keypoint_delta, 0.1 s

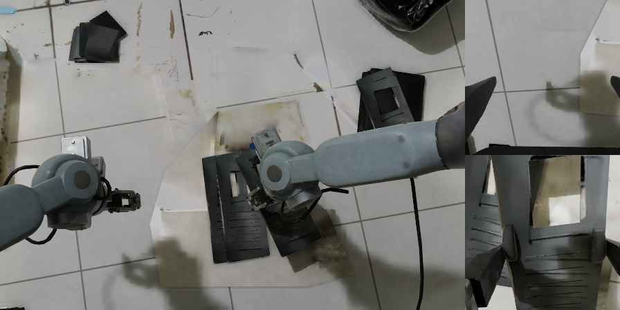R 91 1260 187, 0 100 0, 91 0 42, 87. L -239 1180 147, 0 100 0, 99 0 12, 101. Camera 1331, 0 98 21, 100 0 0

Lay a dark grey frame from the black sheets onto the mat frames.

R492501495506500511493500488 L500500500504500500495500500
